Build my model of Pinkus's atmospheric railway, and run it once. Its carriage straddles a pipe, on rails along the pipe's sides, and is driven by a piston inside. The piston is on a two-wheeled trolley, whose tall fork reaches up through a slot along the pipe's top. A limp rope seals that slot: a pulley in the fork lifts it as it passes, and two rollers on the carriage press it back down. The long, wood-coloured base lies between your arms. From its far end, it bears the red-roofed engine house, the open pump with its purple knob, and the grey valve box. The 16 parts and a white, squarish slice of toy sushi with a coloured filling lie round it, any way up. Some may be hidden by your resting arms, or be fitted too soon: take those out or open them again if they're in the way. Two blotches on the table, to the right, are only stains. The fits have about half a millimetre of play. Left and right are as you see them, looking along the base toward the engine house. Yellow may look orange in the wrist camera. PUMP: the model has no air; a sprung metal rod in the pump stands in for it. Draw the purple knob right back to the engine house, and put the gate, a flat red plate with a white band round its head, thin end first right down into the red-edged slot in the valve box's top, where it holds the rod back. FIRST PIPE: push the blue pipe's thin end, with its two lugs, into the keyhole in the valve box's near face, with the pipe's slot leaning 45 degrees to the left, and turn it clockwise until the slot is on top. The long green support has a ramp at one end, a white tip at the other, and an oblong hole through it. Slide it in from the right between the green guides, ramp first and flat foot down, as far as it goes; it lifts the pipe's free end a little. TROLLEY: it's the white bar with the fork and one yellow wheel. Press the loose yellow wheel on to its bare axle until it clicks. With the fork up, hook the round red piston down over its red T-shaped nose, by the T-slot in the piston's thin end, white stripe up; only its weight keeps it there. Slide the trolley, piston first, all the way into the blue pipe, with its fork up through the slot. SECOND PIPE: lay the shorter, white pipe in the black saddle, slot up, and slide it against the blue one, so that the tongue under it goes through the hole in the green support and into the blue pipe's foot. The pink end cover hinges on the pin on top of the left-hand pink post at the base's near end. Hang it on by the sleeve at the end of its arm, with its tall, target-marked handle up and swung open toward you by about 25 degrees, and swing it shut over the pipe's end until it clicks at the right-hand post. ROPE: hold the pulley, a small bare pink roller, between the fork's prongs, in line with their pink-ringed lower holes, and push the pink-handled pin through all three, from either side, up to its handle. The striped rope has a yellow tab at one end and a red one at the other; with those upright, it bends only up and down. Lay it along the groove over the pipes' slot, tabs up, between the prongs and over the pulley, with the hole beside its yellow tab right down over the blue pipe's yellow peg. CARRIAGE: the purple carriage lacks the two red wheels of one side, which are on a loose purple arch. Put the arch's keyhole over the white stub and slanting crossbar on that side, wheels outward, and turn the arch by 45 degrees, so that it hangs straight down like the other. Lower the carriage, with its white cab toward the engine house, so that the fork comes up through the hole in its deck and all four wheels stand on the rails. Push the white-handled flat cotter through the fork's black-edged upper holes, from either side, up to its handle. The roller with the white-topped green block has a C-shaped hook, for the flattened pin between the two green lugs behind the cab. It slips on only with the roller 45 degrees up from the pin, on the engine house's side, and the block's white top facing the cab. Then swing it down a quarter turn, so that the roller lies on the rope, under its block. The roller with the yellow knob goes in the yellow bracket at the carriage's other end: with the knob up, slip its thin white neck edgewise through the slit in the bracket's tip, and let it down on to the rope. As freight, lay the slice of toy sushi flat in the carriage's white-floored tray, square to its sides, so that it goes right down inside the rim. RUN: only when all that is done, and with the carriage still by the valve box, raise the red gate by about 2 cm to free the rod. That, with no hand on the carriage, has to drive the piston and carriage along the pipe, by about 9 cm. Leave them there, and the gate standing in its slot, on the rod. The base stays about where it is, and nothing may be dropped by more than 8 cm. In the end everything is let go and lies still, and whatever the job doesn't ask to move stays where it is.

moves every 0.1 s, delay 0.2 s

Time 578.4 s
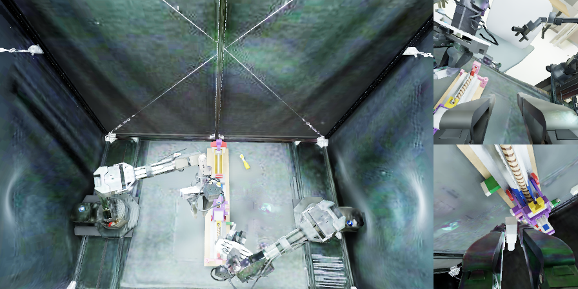C563 R518763279490579560414463534011 L487733291498554416587542525028

R485486496504492502490
R484485497504492502490
R484485496504492502490
R487486497503494502490
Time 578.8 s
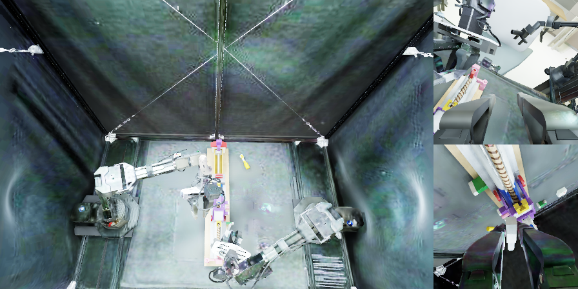C563 R513760279484577562411461525011 L488733290498552414587542524028

R487487496503493502490
R486486497504493502490
R485485496504492503490
R484484496504492503490
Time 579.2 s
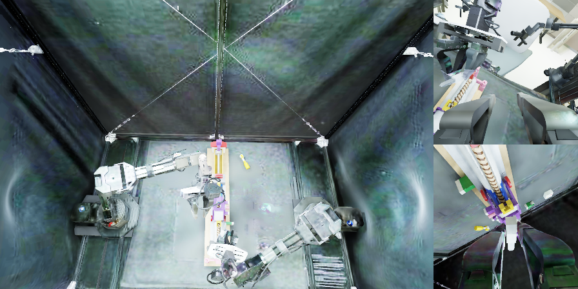C563 R509757279480574564410460517011 L488733291499551414587543524028

R484485496504492503490
R486486496503493503490
R487485497503493503490
R486485496504493503490
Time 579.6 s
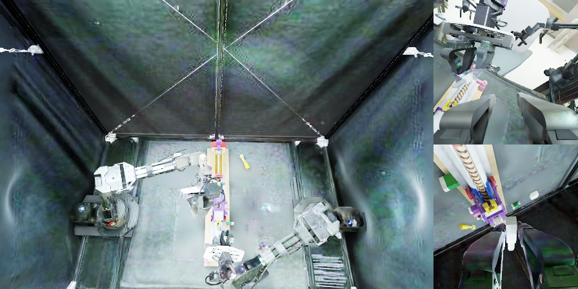C563 R504754278473571566409459507011 L488733291499551414587543524028

R485485496504493502490
R485485495504493503490
R487485496503493503490
R488486497503494503490
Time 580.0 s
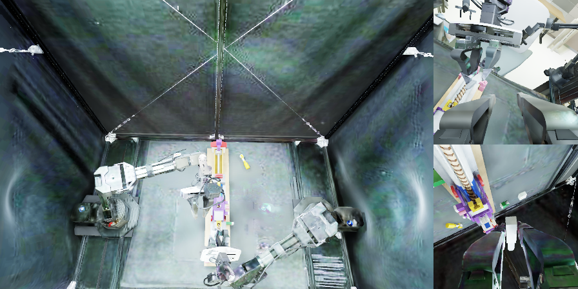C563 R499751278468568566409459498011 L488733291499551414587543524028

R490487497502495502490
R491488497502495502490
R491488498502496502490
R492488498502496503490
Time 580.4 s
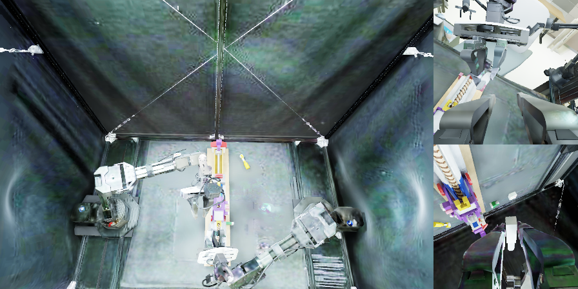C563 R496749277463565566410458491011 L488733291499551414587543524028

R492488498502496503490
R493489498502496502490
R493489498501497502490
R493489499501497502490
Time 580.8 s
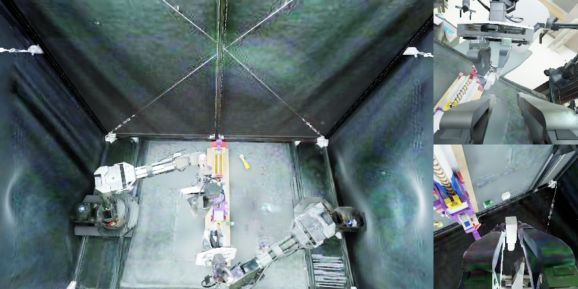C563 R493748277460564566410458486011 L488733291499551414587543524028

R494489498501497502490
R494489499501497503490
R494489499501497503490
R494489500502497502490
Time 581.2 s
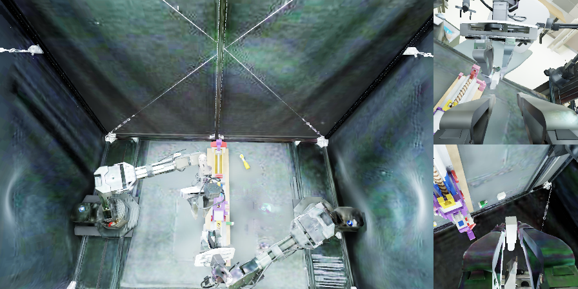C563 R492746276458563566411458483011 L488733291499551414587543524028

R494489500502497502490
R494489500501498502490
R494490500501498502490
R494489500501498503490
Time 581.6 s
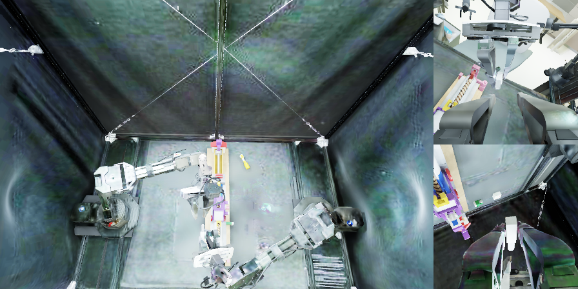C563 R490745276456562565411459479011 L488733291499551414587543524028

R495490500501498503490
R496491500
R498492501
R498491501
